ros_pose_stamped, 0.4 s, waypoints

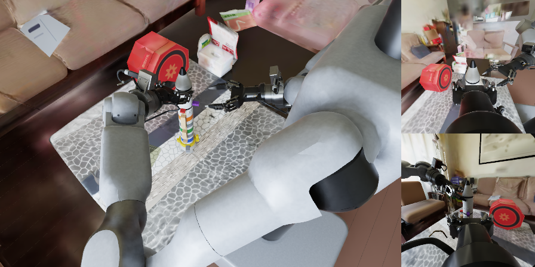R 388 -60 332, 84 47 -26, 49 -87 -1, 84. L 463 -15 366, 12 -87 -47, -99 -13 -1, 76. Camera 28 449 992, 36 -46 -82, -79 -62 0
right_pose: {position: {x: 0.3875, y: -0.0599, z: 0.3322}, orientation: {x: -0.768, y: -0.197, z: -0.589, w: 0.155}}
right_gripper: {position: 0.0836}
left_pose: {position: {x: 0.4633, y: -0.0154, z: 0.3664}, orientation: {x: 0.643, y: -0.567, z: 0.389, w: 0.336}}
left_gripper: {position: 0.0756}

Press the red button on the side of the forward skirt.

right_pose: {position: {x: 0.3876, y: -0.0600, z: 0.3323}, orientation: {x: -0.769, y: -0.198, z: -0.588, w: 0.153}}
right_gripper: {position: 0.0844}
left_pose: {position: {x: 0.4625, y: -0.0173, z: 0.3705}, orientation: {x: 0.639, y: -0.571, z: 0.389, w: 0.339}}
left_gripper: {position: 0.0764}
